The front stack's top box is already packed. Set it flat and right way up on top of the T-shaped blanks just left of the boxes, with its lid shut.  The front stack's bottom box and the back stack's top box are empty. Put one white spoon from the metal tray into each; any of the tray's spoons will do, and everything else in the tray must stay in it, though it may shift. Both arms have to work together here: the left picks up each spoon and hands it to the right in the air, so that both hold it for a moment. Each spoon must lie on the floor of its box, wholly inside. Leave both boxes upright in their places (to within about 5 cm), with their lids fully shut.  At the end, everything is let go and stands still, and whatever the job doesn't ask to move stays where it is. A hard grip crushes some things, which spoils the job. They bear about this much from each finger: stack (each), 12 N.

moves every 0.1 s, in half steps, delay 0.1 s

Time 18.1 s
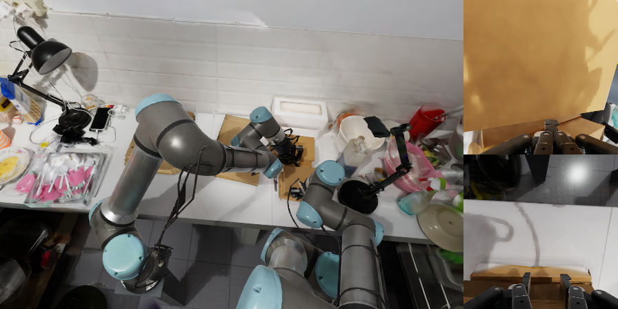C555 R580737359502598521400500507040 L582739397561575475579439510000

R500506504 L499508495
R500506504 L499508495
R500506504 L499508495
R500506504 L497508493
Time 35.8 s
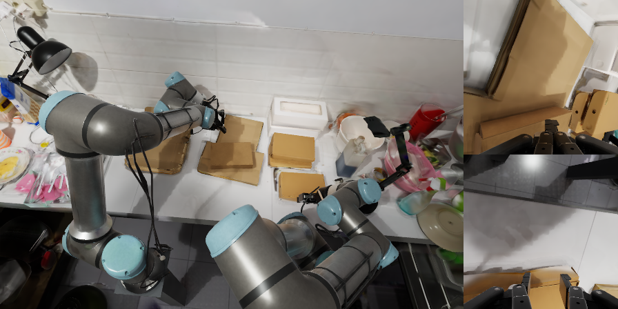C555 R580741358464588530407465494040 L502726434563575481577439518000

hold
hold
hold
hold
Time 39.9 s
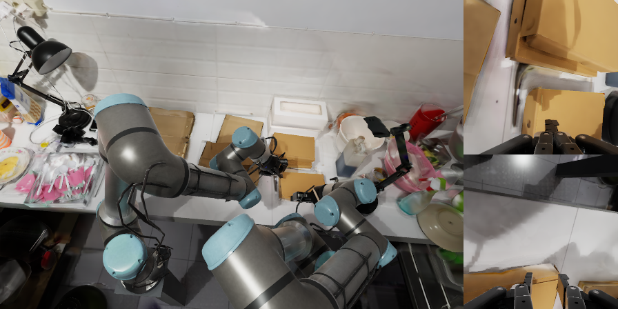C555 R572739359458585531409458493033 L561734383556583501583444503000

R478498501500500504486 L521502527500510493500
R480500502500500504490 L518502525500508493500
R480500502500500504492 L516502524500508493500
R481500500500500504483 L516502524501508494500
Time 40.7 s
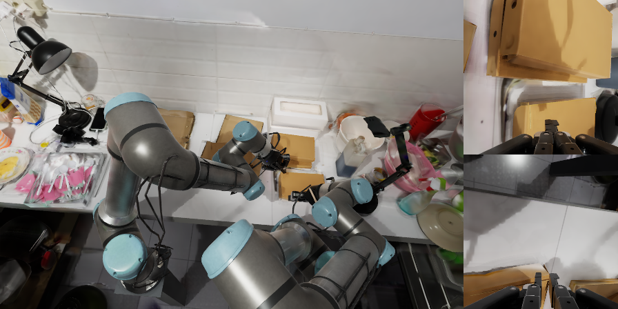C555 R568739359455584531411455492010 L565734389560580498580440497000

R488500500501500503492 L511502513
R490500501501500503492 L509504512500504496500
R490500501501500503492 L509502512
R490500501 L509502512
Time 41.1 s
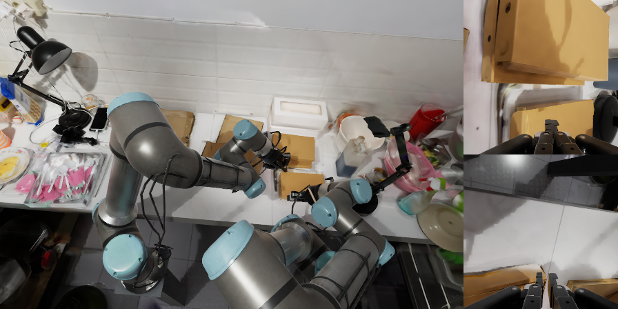C555 R566739359454583531411454492007 L566735390561579497579439496000

R491500499 L507502511499504497500
R491500499 L507502511
R493500500 L506502510
R493500500 L506504510499504497500
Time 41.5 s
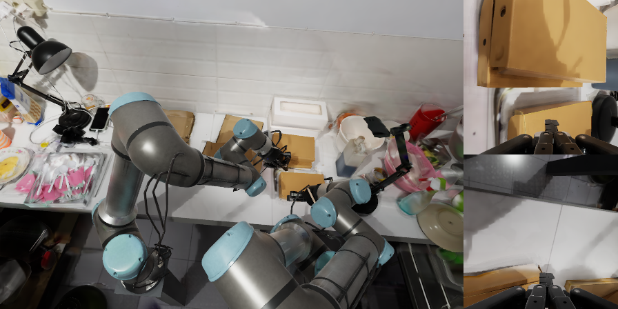C555 R565739359453583531412454492002 L567735391562578496578437495000

R493494500499500502490 L507496511
R493488500 L509490512500504496500
R496488500 L507488511
R497488501 L507492509
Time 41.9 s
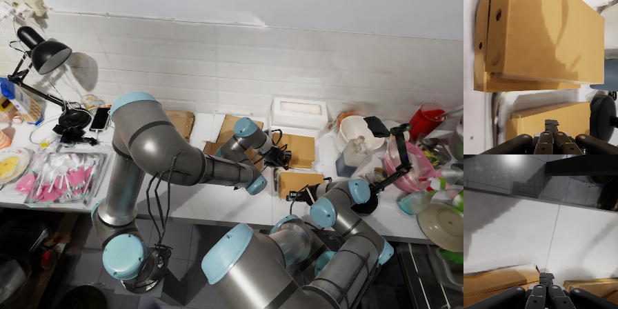C555 R565738359453583531412453492001 L568734392563577495577437494000

R500492500 L503496507
R500496500 L502498504
hold
hold
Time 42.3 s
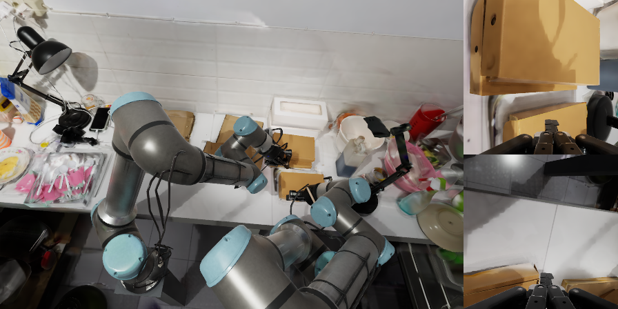C555 R564737359453583531412453492000 L569733393564577495576436494000

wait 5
R500510500 L500510504
R500520500 L499518509
R500532500 L499526513
R498538499 L500530516
R498534499 L501526514
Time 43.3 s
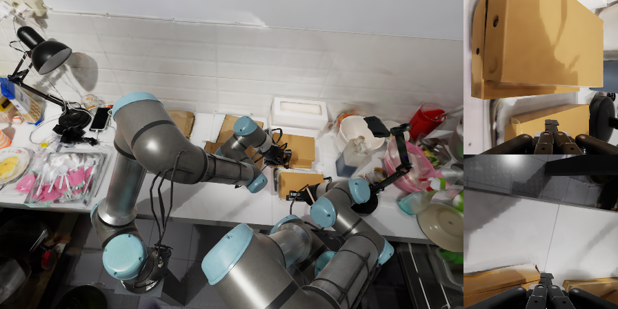C555 R565739360453583531412453492000 L569735394564577495577436494000

R498532499 L501526514
R498532499 L501526514
R498530499 L499524513
R497530501 L499524513
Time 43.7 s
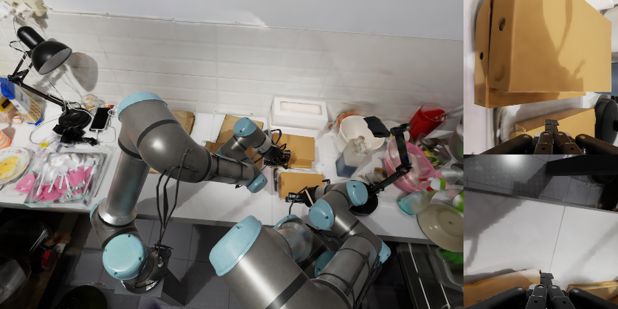C555 R565743360453583531412453492000 L569739396564577495577436494000

R497528501 L500522512
R497528501 L500520512
R497526501 L501520510
R498520499 L500514507
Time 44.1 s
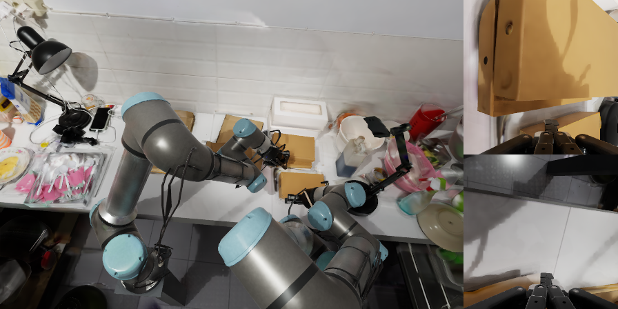C555 R565746360453583531412453492000 L569741397564577495577436494000

R498518499 L500514504
R498516499 L501512503
R499516502 L501512503
R499514502 L501512503
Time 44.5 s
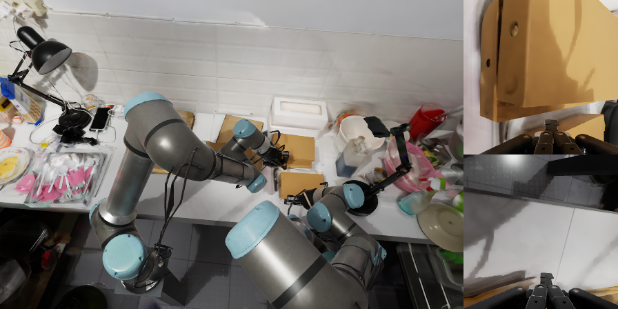C555 R565748360453583531412453492000 L569743398564577495577436494000

R499514502 L501512503
R497514501 L500510500
R497512501 L500510500
R497510501 L500508500
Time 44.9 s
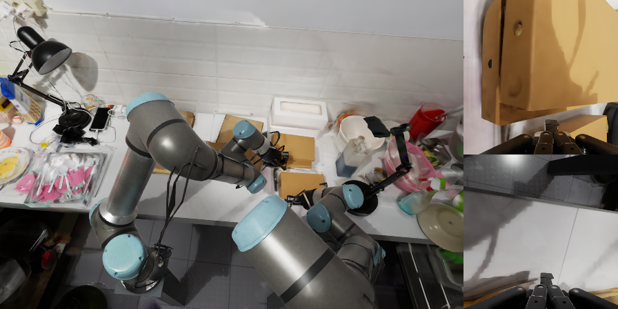C555 R565750360453583531412453492000 L569745398564577495577436494000

R497508501 L500508500
R498506503 L499508497
R498504503 L499508497
R499504506 L499508497
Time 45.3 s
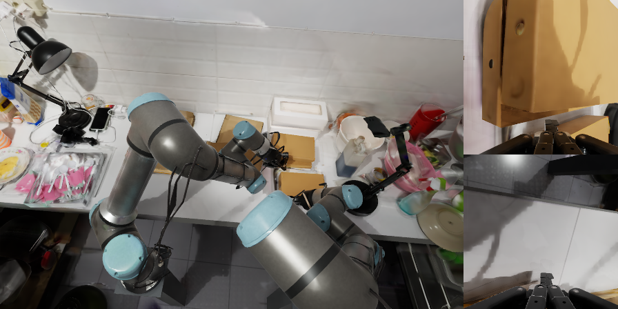C555 R565750361453583531412453492000 L569746398564577495576436494000

R499502506 L499508495
R500502507 L499508495
R500502507 L499508495
R499502509 L499508495
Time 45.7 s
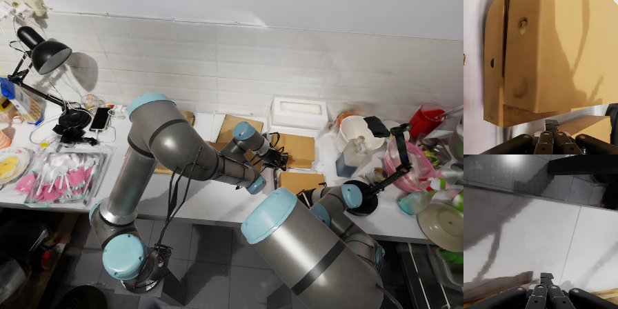C555 R565751361453583531412453492000 L569746398564577495576436493000

R499502509 L501508494
R500500507 L500508496
R500500504 L500506496
L499504497
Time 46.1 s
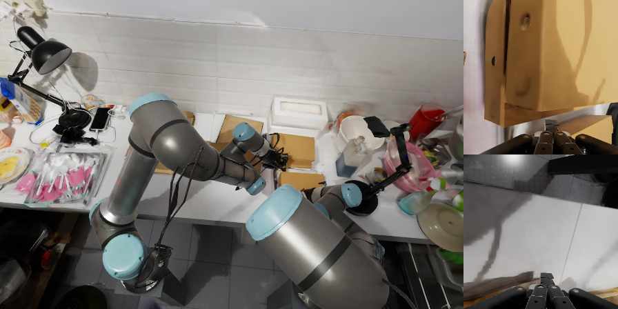C555 R565751362453583531412453492000 L569747398564577495576436493000

hold
hold
hold
R499500502
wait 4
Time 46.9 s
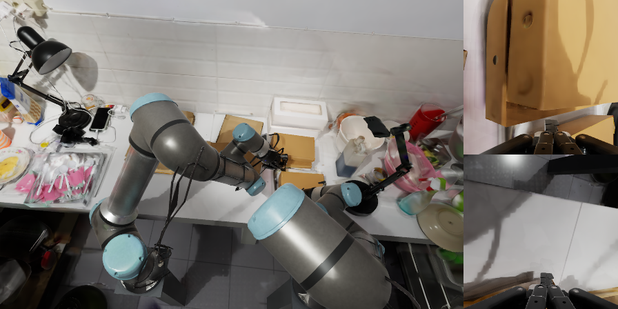C555 R564751362453583531412453492000 L568748398564577495576436494000

hold
R502494501
R500488500
R501478498
R501468498
R501462498
R503458499
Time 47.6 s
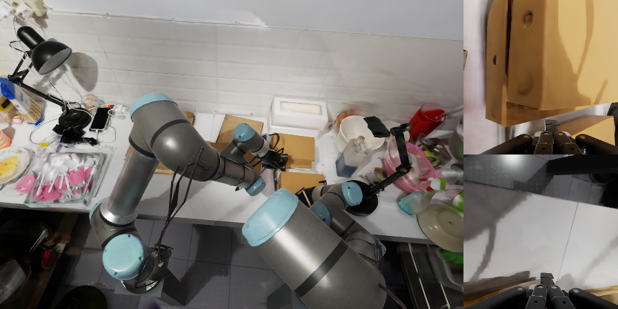C555 R564748362453583530412453492000 L568748398564577495576436494000

R502456501
R502454501
R502454504
R501454505
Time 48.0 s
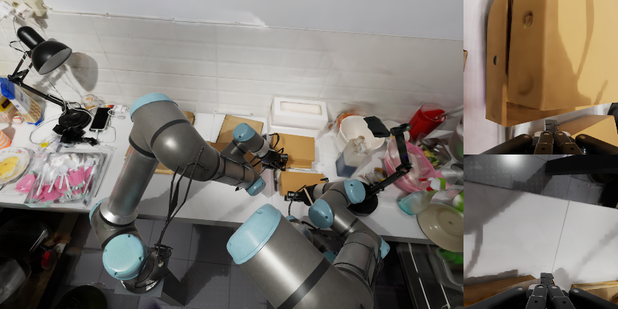C555 R564744362453583530412453492000 L568748398564577495576436494000

R500454507
R502454508
R500466507
R501476505
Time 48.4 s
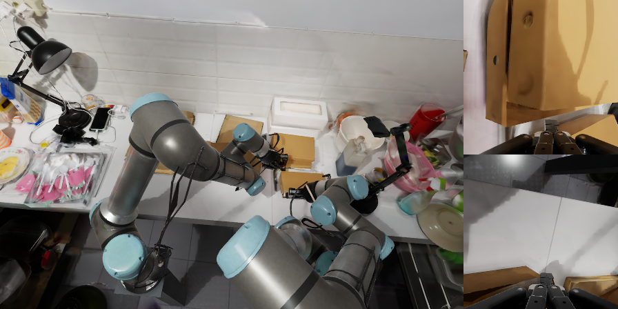C555 R565738363453583531412453492000 L568748398564577495576436494000

R501486503
R500492500
hold
hold
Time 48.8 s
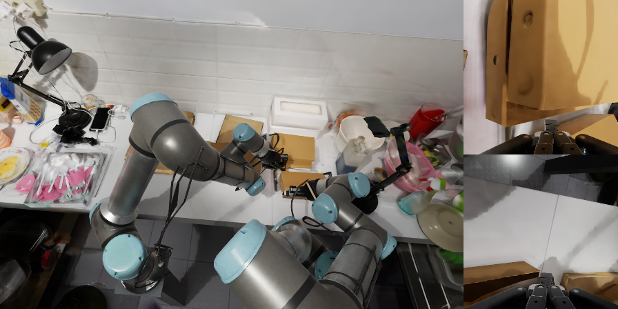C555 R565736363453583531412453492000 L568748398564577495576436494000

R500492504
R500484507
R501478510
R502472513
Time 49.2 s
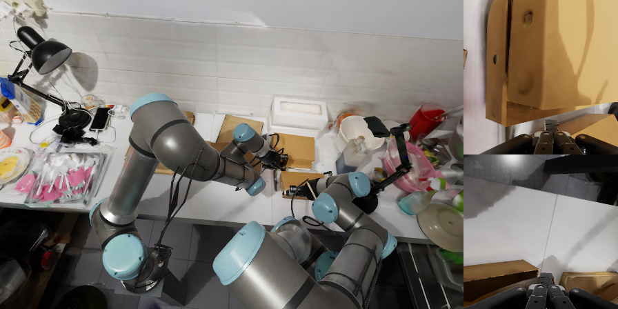C555 R565735364453583531412453492000 L568748398564577495577436494000

R502468515
R501468517
R502468520
R502468520
